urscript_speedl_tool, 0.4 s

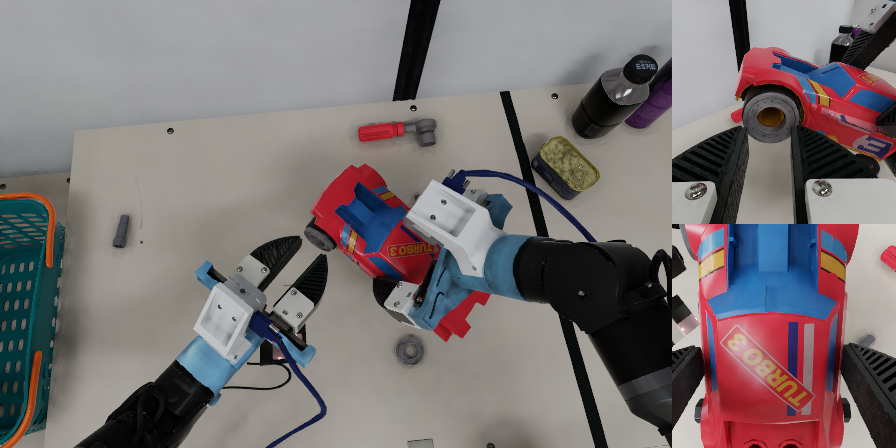R 84 551 160, -48 81 33, 59 2 81, 95. L -42 551 154, 61 17 78, 79 0 -62, 27. Camera 723, -1 94 33, 100 1 0

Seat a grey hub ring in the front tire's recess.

speedl(in_tool([0.000, 0.000, 0.000, 0.00, 0.00, 0.00]), a=5) # right
rq_move(111) # right
speedl(in_tool([0.002, -0.002, 0.018, 0.00, -0.02, -0.01]), a=5) # left
rq_move(182) # left
